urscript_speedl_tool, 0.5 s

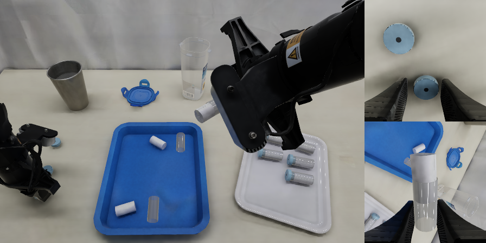R 70 237 265, -36 79 50, -46 -62 64, 22. L -306 485 252, 0 100 -2, 93 -1 -37, 35. Camera 506, 0 73 68, 100 -1 0

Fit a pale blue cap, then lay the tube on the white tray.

speedl(in_tool([0.000, 0.000, 0.000, 0.00, 0.00, 0.00]), a=5) # right
rq_move(255) # right
speedl(in_tool([-0.001, 0.000, -0.001, 0.01, 0.00, 0.00]), a=5) # left
rq_move(255) # left
